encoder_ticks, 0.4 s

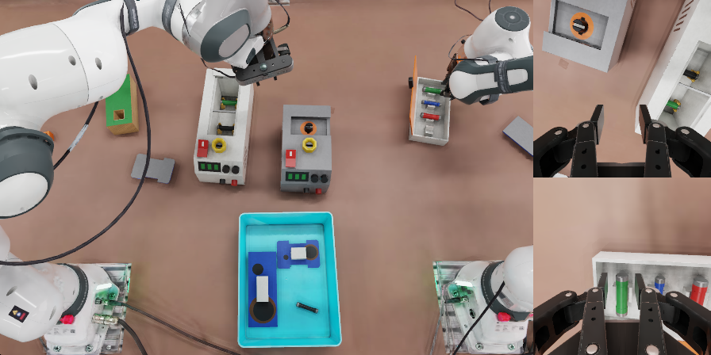R joints -7 24 8 -127 -16 158 117, 582 -503 52, 13 -3 -99, -97 19 -13, 31. L joints -30 23 -14 -95 2 125 121, 503 38 242, 5 -12 -99, -26 96 -13, 40. Camera -38 27 1054, 32 1 -95, -1 -100 -1
1970,2321,2141,608,1871,3842,3378,31,1711,2311,1884,965,2070,3470,3422,40

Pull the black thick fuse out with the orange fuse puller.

1970,2321,2141,608,1871,3842,3378,32,1779,2238,1890,859,1978,3535,3449,44
